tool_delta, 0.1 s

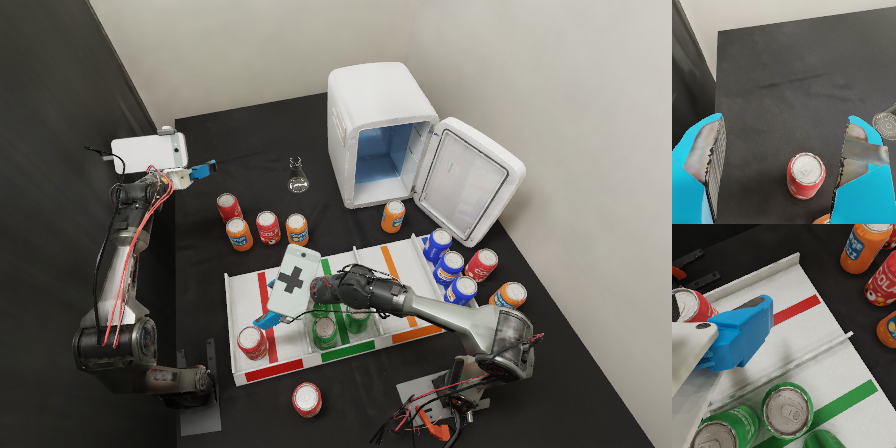R -158 803 298, -70 69 20, 28 0 96, 88. L -370 671 637, -9 57 82, 100 1 9, 74. Camera 971, 1 83 56, 100 -2 0

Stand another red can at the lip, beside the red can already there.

R475522518502489503501 L500500500500500500501
